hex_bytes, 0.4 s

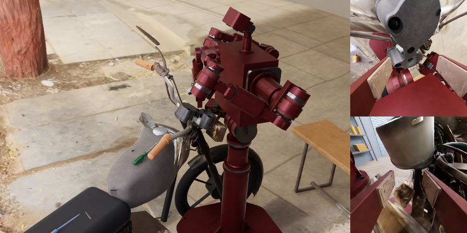R 186 1060 1969, -48 23 -84, -87 0 50, 40. L 113 898 1864, 6 94 35, -9 -34 94, 64. Camera 1980, 0 47 88, 100 0 0

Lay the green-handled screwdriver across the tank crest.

81A8047D88068007FB77B80B8037C780080080024A
